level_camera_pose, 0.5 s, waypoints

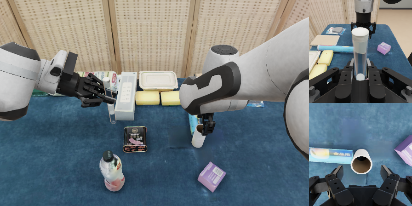R 189 672 507, 0 100 0, 7 0 -100, 72. L -134 524 501, 87 49 6, 7 0 -100, 20. Camera 799, 1 74 67, 100 -2 0
R547668377500600500507500400072 L467631375587549506507500400020

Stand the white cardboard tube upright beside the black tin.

R548680377500600500507500400072 L467631375587549506507500400000
